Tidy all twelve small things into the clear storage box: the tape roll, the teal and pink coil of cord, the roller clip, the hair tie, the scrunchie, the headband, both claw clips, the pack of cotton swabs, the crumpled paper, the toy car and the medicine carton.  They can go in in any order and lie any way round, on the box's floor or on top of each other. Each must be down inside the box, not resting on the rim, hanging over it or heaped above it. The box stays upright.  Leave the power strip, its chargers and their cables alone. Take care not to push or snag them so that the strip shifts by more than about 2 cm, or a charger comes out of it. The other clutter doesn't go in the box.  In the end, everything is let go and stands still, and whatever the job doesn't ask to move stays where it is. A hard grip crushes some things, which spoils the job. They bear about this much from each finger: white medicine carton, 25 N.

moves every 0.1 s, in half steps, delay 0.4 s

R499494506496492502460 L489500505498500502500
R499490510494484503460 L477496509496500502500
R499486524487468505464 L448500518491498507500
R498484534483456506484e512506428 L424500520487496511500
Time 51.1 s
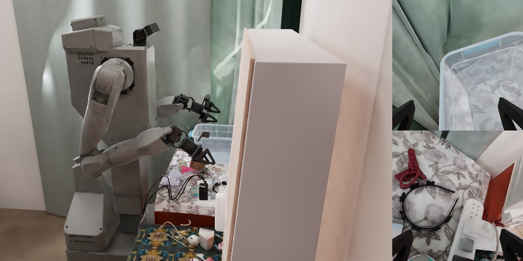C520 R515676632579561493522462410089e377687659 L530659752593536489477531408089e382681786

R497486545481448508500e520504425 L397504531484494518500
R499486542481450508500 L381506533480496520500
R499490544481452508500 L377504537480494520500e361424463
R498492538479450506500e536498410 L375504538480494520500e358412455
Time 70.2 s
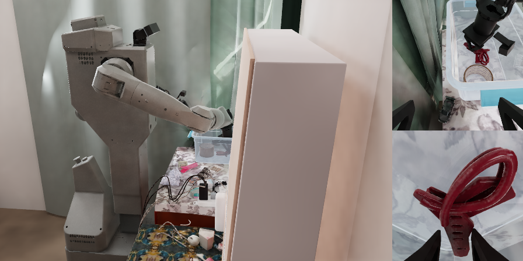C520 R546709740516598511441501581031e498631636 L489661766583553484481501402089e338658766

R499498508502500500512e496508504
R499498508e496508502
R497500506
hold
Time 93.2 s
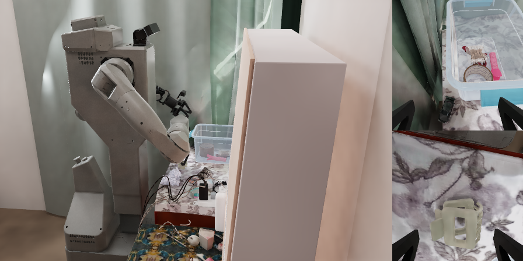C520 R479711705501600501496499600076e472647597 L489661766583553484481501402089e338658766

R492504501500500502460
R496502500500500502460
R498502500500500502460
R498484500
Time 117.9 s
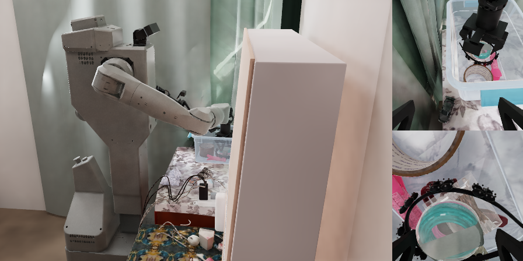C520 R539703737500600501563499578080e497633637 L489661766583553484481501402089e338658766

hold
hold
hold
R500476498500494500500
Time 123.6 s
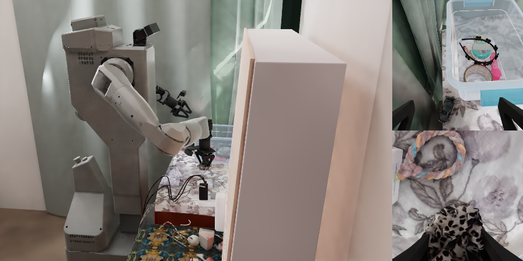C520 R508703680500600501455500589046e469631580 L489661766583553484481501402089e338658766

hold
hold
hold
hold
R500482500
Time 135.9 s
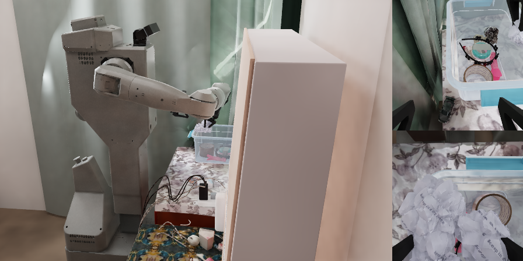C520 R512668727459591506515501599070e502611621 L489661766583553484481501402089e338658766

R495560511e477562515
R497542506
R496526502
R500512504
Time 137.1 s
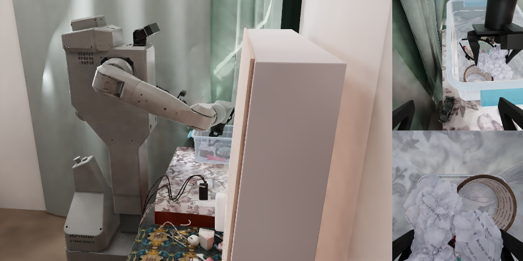C520 R518695737460591506515500599082e499628634 L489661766583553484481501402089e338658766

hold
hold
hold
R500474498498504498500
R500450498498508496500
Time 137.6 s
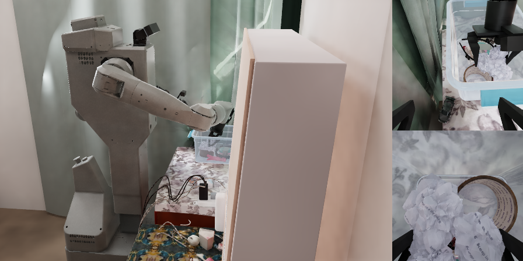C520 R517695737460591506515500599082e499628634 L489661766583553484481501402089e338658766

R494412481495514490500
R497382458495518487500
R490396429494518485495
R487426413495518487495
R479466400493516489495
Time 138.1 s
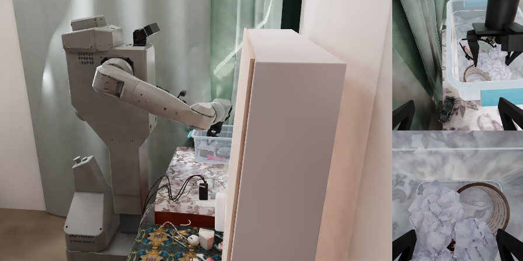C520 R515690738462592507519500598082e499626632 L489661766583553484481501402089e338658766

R475492396493516491500
R473508398493516491500
R473516400495516489500
R471528399495518489500
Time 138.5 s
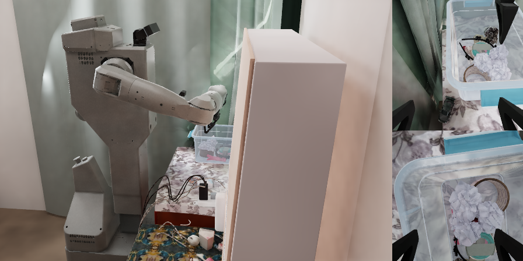C520 R512672726472596508530501595077e499616618 L489661766583553484481501402089e338658766

R471534399495518490500
R471544399493518491500
R469552401493518489500e423534418
R467560403493518489500e411546421
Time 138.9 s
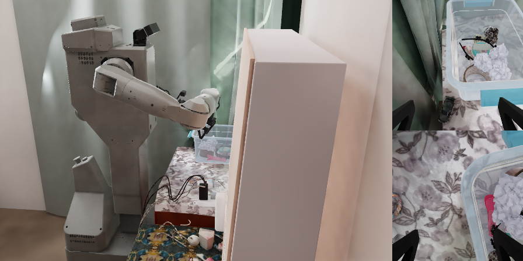C520 R506674708480598507540502592077e492615599 L489661766583553484481501402089e338658766

R461570402495520490500
R459582402493520493500
R466582405493520491500e399544437
R479570434495518490500e413554461
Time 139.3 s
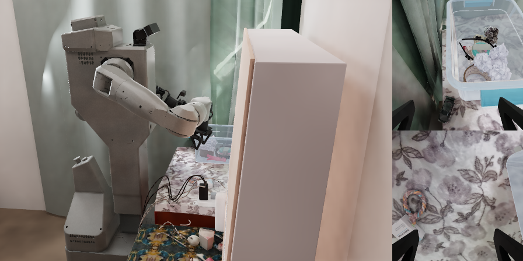C520 R502682690490599505550501586077e480617583 L489661766583553484481501402089e338658766

R481570452497516492500e425556476
R475554473498510500500e452538487
R480528486
R498502496
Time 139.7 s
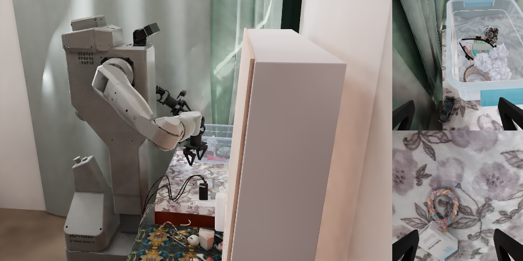C520 R497695672498600501561500579077e464623571 L489661766583553484481501402089e338658766

R508494497
R504498498
R504498496
R502498496
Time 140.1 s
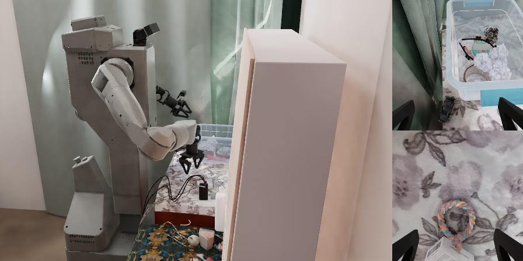C520 R492704669499600501564500577077e456630569 L489661766583553484481501402089e338658766

R502498498
R502500498
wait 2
R502516498
R504532496
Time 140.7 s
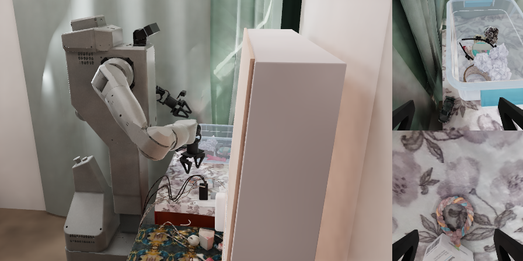C520 R493703669499600501564500576077e456630569 L489661766583553484481501402089e338658766

R502550496
R492562499e473550513
R490552503e471550513
R487542507e475544513
R485526508500498502460
R490510505500498502460
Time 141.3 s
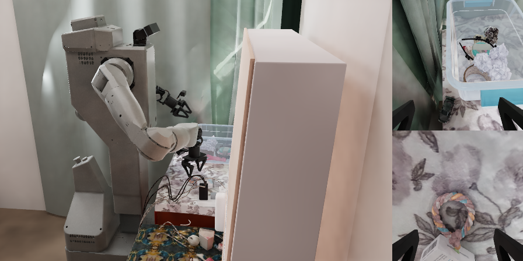C520 R496709667501600500566499575077e455632569 L489661766583553484481501402089e338658766

R498500504500498500460
R498500504500498500460
R498500504500498500460
R498500504500498500460
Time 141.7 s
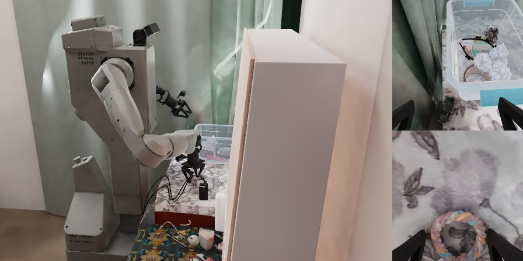C520 R494716667500600500566500575055e451638570 L489661766583553484481501402089e338658766

R498482504
R500466502
R502448502
R504442500
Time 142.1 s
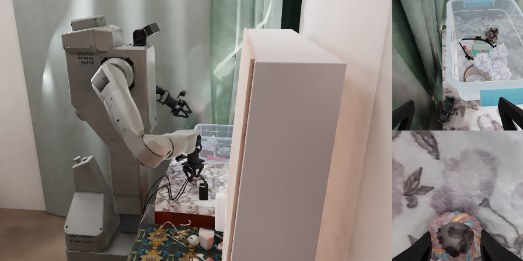C520 R494716667500600500565500576047e451638570 L489661766583553484481501402089e338658766

R502464498
R499488494
R498500496
R498502496
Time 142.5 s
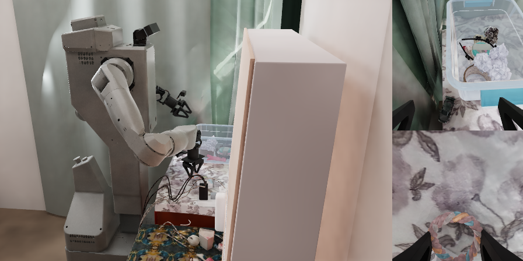C520 R494709669500600500564500577047e452637570 L489661766583553484481501402089e338658766

R498502496
R496502496
R498502496
R498502496
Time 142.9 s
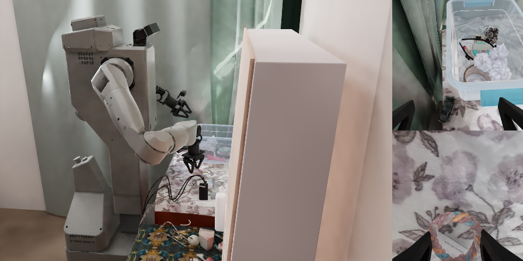C520 R495704669501600501564499577047e453635570 L489661766583553484481501402089e338658766

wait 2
R500478502
R500456504500498500490
R510416515500494500490
R527382527502492496490
R544374552501490494490
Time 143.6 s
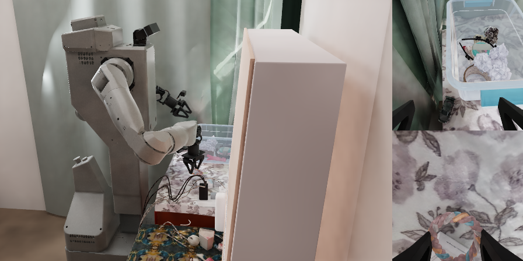C520 R494705668500600500564500577047e453634569 L489661766583553484481501402089e338658766

R548384571502488496490
R552408591504488496490e606458565
R556428592504488496490e606450571
R564442592500490496490e603450577
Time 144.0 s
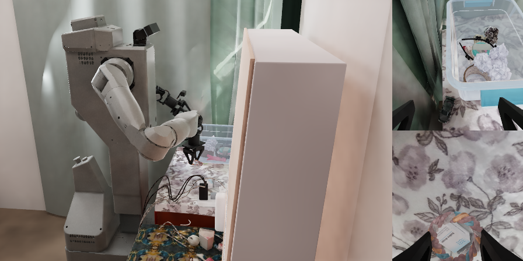C520 R496689669498600499562502578047e458630570 L489661766583553484481501402089e338658766

R571448597500490496490
R564464604502490496490
R555478601502490498490e578462590
R553492597502490500490e570456589
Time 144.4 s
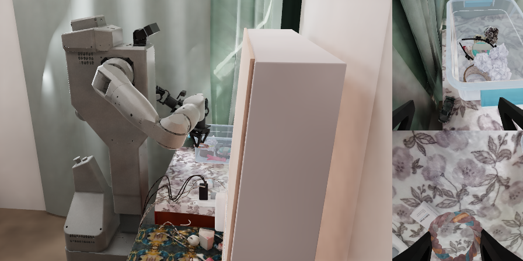C520 R504674684498600500557501582047e474624581 L489661766583553484481501402089e338658766

R563492598500490498490
R571496603501492494490
R557512602502490498490
R549534599502490500490e537496599
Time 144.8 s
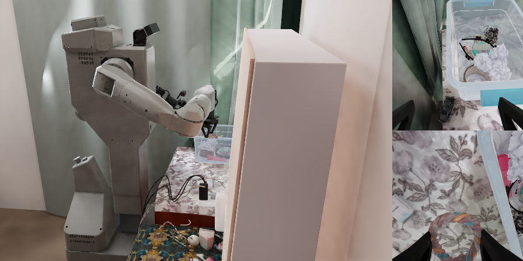C520 R515670703497600499552503586047e490618599 L489661766583553484481501402089e338658766

R551546597500490500490e531500601
R548564589500490498490
R548576589502490498490
R527590559500492500490
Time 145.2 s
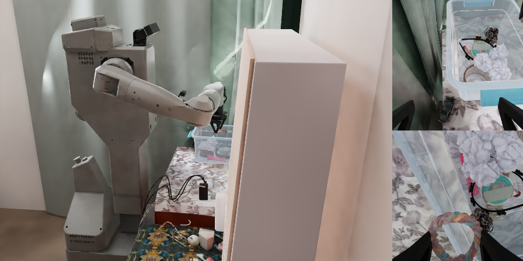C520 R528670719500600500548500588047e498616615 L489661766583553484481501402089e338658766

R503602532498494502490
R492572517e478560522
R500546504e479552508
R500526502
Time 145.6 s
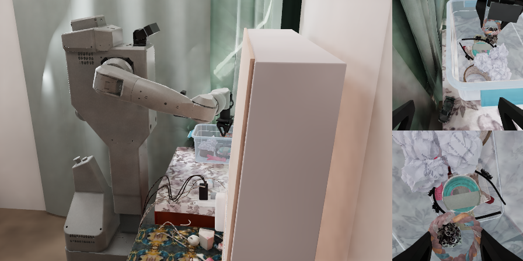C520 R538683734501600500543500590047e502619631 L489661766583553484481501402089e338658766

R498516502
R502502504502498498521
R504498504502498498521
R504496502502498498520
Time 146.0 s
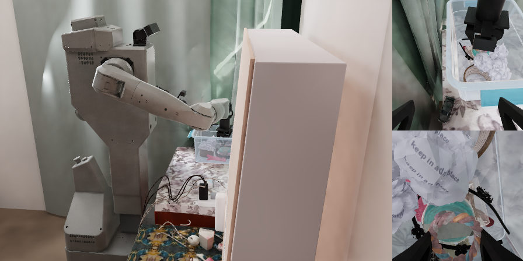C520 R537697738500600500540500591047e499629637 L489661766583553484481501402089e338658766

R504496502500500500505
R504498502
R502496504
R502496502
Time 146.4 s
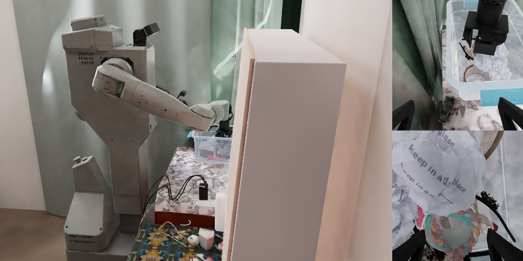C520 R537699737499600500540501592064e499630637 L489661766583553484481501402089e338658766

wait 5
R500474500500496500500
R498448498500494500500
R496402484502488498500
R495372470502484498500
R489378437500484498500
R483396415500486498500
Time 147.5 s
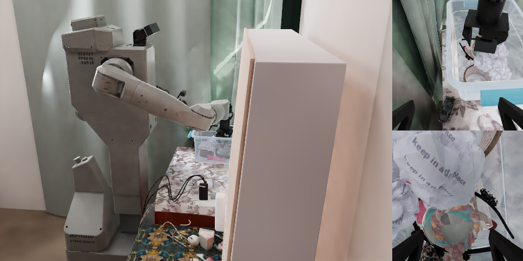C520 R537696737499600500539501592067e499628636 L489661766583553484481501402089e338658766

R475438396498488498500
R470468391498490500500e480452392
R466494393498490502500e472458394
R468500393498490500500
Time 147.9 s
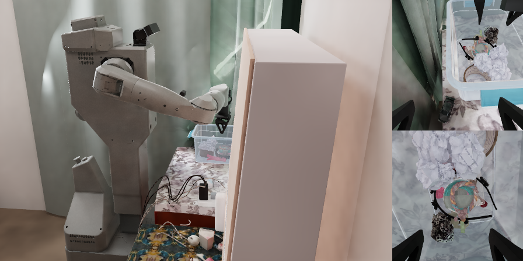C520 R535672732501600501528499596067e501618628 L489661766583553484481501402089e338658766

R475508396500490498500
R468524395500490498500
R464538393500490500500
R460546394498488502500
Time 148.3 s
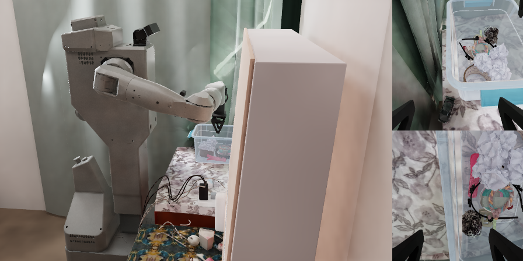C520 R527667712499600500519500598067e497611608 L489661766583553484481501402089e338658766

R463552395498488502500
R463556397500490502500e417534416
R463564395500490502500e407544420
R456576392500488502500
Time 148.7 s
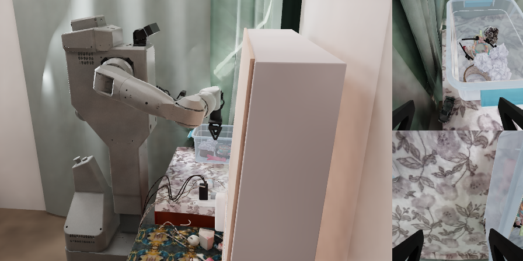C520 R522670693501600500510500599067e488610590 L489661766583553484481501402089e338658766

R452588391498488504500
R454590392498488504500e395540437
R467586415498488502500e409548458
R469594433500488502500e420550470
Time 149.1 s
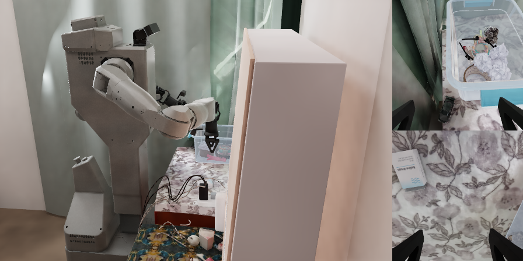C520 R516681674502600501500499600067e473615575 L489661766583553484481501402089e338658766

R469570459500494504500e450532483
R476536479
R496504498
R506494501
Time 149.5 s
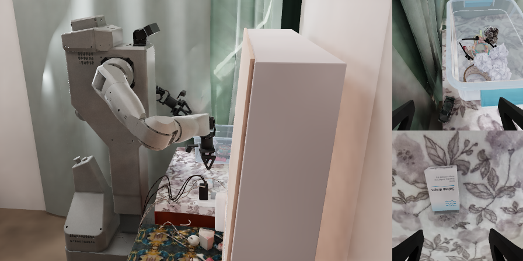C520 R510697656503600500489500599067e457620564 L489661766583553484481501402089e338658766

hold
hold
hold
R498518502
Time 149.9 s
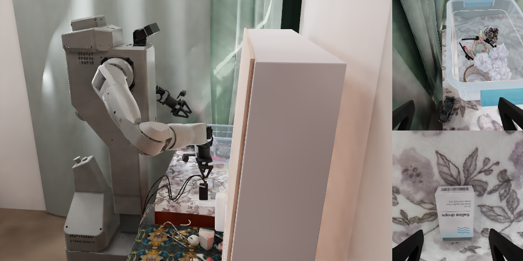C520 R507702653500600499489501599067e452624563 L489661766583553484481501402089e338658766

R498534502
R498550500
R494564501
R494550503e489538513
R494534503e489534511
R492520503500498502495
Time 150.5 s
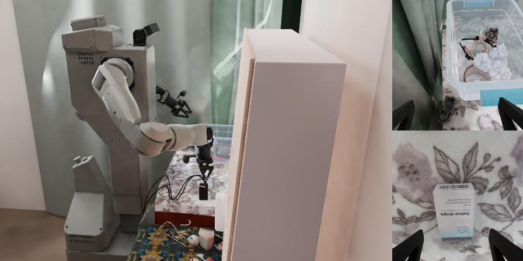C520 R508705653501600500490500599067e451625563 L489661766583553484481501402089e338658766

R492512501498498502495
R500502500498500500492
R502500502500500500492
R502500500500500500492
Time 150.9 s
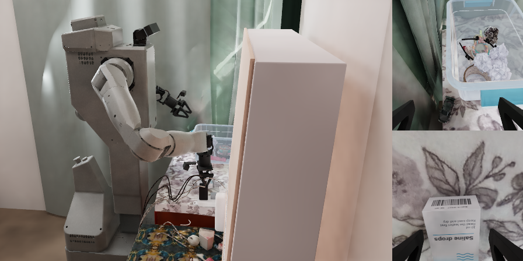C520 R507714653500600500490500600066e450630565 L489661766583553484481501402089e338658766

R502500498500500500492
R500500500500500500492
R500500500500500500492
R500500500500500500492
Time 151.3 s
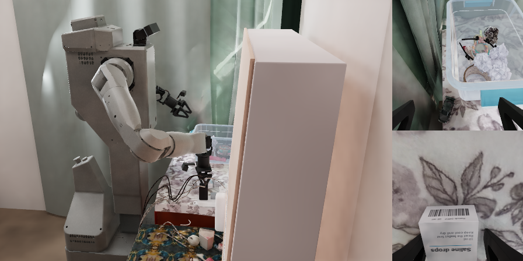C520 R506714654499600500490500599055e450631566 L489661766583553484481501402089e338658766

R500500500500500500492
R500500500500500500495
R500500500500500500495
R500482500500500500506
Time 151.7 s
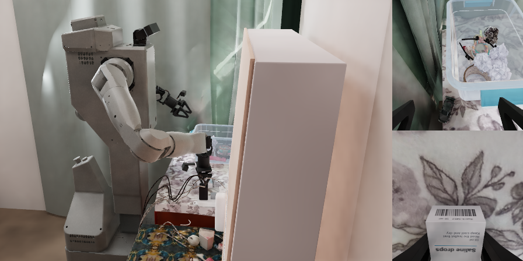C520 R506714654500600500490500599046e450631566 L489661766583553484481501402089e338658766

R500466500
R504448500
R504438500
R503460494
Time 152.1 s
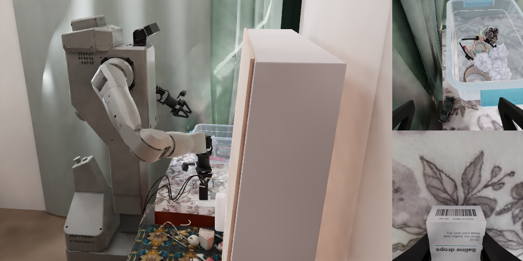C520 R506714653499600500490500599045e450630565 L489661766583553484481501402089e338658766

R503486494
hold
R496502498
R496502498
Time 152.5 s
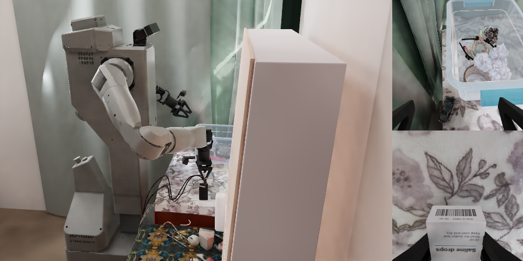C520 R507704655500600501489499599045e451628565 L489661766583553484481501402089e338658766

R496502498
R498502498
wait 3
R500478504
R503456510
R517422542
R536396571502502496500
R547394598502504496500
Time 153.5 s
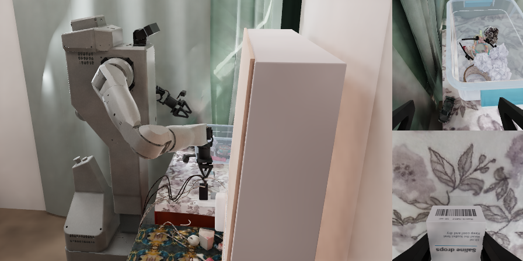C520 R507703654500600500490500599045e452626564 L489661766583553484481501402089e338658766

R545402618
R543420614
R544430610502500496500
R544438606e595458578
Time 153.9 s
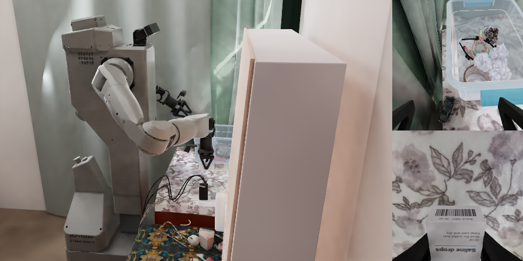C520 R510690660498600498493502600045e458624567 L489661766583553484481501402089e338658766

R540442608502502498500e593444580
R546444608e590442587
R550444613
R543458616502500496500
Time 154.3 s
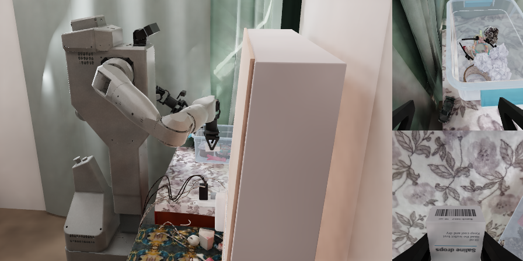C520 R518675683499600499493501600046e478620583 L489661766583553484481501402089e338658766

R536472611e563460598
R534488607500502500500e557460598
R540488606
R544502608502502496500
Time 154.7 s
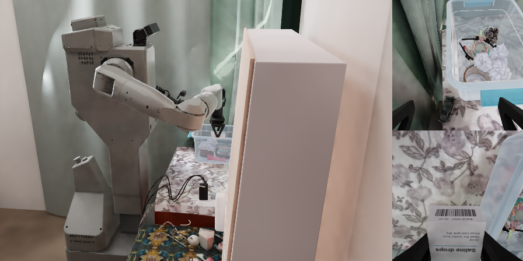C520 R525666700500600500495500600046e491613597 L489661766583553484481501402089e338658766

R534532607
R524578592502502500500
R516614577502502502500
R503618546
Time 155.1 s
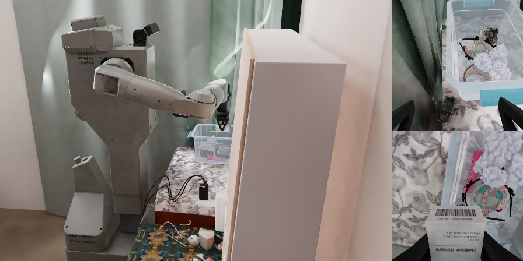C520 R533665718500600499497501600046e501609615 L489661766583553484481501402089e338658766

R498604522500502502500
R501568506e479558514
R500542504e481552510
R500522504
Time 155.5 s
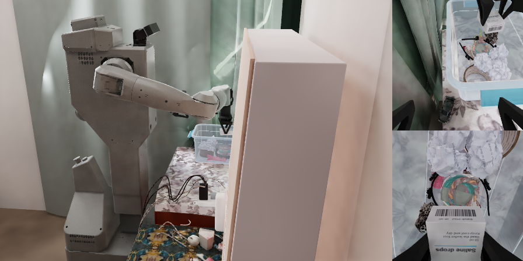C520 R538683736500600500499500600046e503617632 L489661766583553484481501402089e338658766

R498516502
R502504502500500500517
R502498502500500498517
R502498502500500498512
